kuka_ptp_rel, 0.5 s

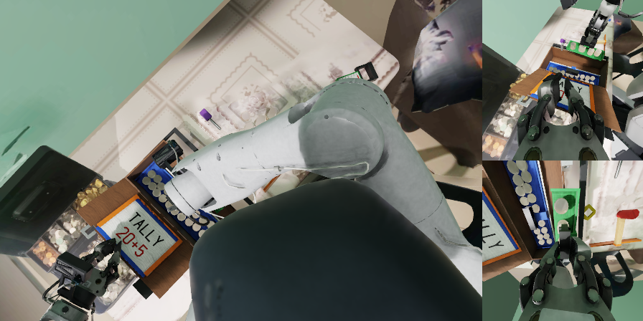R joints 33 -108 -43 -94 90 41 12, 302 93 173, 14 5 -99, 38 -93 1, 18. L joints 66 20 0 -121 42 -4 50, 215 323 237, 66 -64 -39, -68 -73 3, 3. Camera 190 20 1054, 15 -5 -99, -32 -95 0

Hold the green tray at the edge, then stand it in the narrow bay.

R: PTP_REL {A1 -2.85, A2 -2.92, A3 0.49, A4 3.93, A5 -6.19, A6 -0.20, A7 3.83}
R: GRIP(0.0)
L: PTP_REL {A1 0.99, A2 -4.19, A3 2.92, A4 6.72, A5 1.05, A6 1.63, A7 6.06}
L: GRIP(2.5)
